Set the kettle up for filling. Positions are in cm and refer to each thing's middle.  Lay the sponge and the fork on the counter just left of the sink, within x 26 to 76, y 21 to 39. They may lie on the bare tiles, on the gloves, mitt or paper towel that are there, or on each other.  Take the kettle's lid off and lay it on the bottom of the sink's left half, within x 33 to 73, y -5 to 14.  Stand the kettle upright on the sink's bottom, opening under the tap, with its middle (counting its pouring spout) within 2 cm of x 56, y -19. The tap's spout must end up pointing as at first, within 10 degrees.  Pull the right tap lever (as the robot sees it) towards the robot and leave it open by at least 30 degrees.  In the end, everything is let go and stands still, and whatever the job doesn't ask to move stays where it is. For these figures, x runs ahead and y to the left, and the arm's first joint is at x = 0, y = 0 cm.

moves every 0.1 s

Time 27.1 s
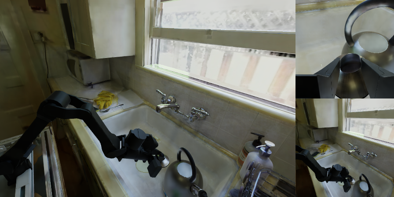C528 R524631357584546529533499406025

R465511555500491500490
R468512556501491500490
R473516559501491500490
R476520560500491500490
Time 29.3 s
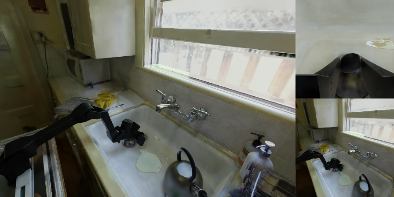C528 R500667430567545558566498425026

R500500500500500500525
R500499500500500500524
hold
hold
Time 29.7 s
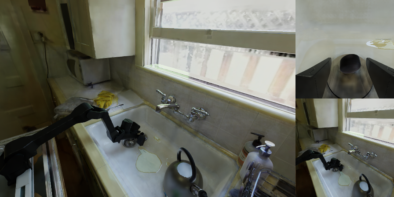C528 R500666430568545558566499425051

hold
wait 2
R497490497
R493480494
R493465481505504503500
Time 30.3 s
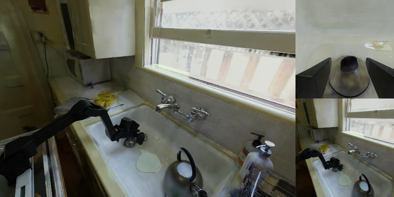C528 R499661428568545558565500424051

R495455470510507505500
R503455456518512509500
R509460449522515511500
R512464445525517513500
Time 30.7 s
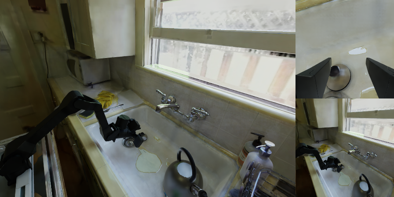C528 R501644410573540556549527417051

R511465446525516512500
R513467446526516511500
R515468447526516511500
R518471448527516510500
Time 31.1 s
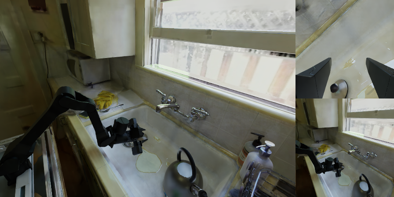C528 R506633391579534551526558423051

R520474450528515509500
R523478451528515507500
R525480452528515506500
R528483454528515504500
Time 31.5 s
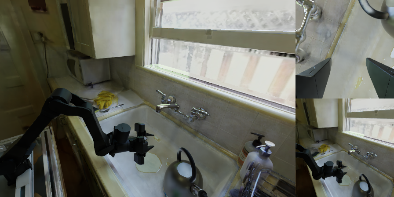C528 R516623369587523543500588452051

R530484455529516503500
R532487456529515502500
R534488455529515502500
R535491458526514503500
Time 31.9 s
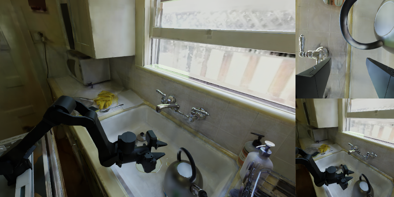C528 R530618352595512530490599491051

R536492459524512504500
R528495471516508503500
R518498482509505502500
R508500494503502501500
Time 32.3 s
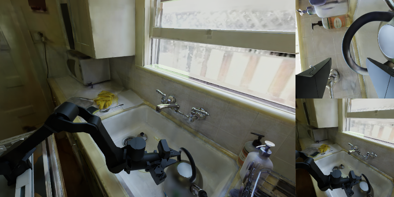C528 R539617342597511522486598511051

R503500498
hold
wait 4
R509500502
R518500503501501499500
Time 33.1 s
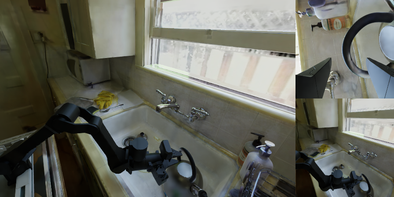C528 R542617342597511521486598512051

R525499504
R528500506
R523500505
R516501503
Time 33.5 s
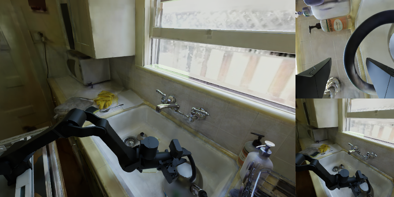C528 R551617344597510521487598513051

R510501502
R507500501
R504500501
hold
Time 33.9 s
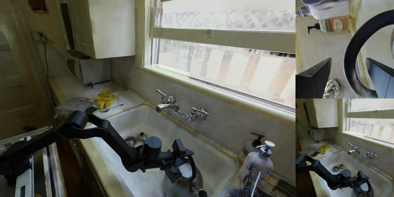C528 R554617344597510521487598513051

hold
hold
R500500500500501500460
R500500500500501500460
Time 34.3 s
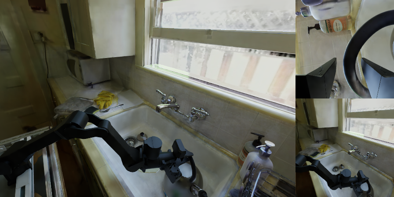C528 R554618344597511520486598513027

R500500500500500500464
R500498500500500500483
R500498500500500500485
R500498499500500499485
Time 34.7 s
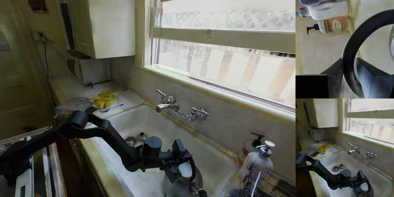C528 R554618344597511520486598513015

R500499500500500499485
hold
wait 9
R500496500
R500491500
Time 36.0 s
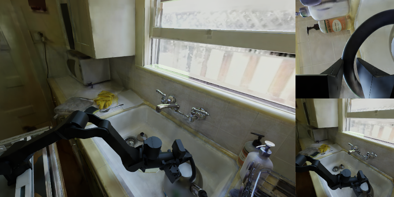C528 R554618344597511520486598513015

R499485502
R499479504500499499490
R492483513500498498490
R484492523500497498490
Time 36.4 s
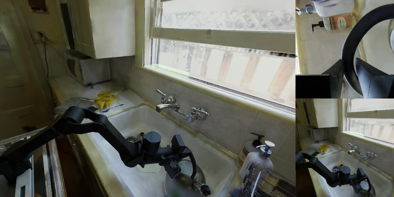C528 R552613347597511522486598513013

R477499532500495499490
R475500537500494500490
R473499538500494500490
R473499538500495499490
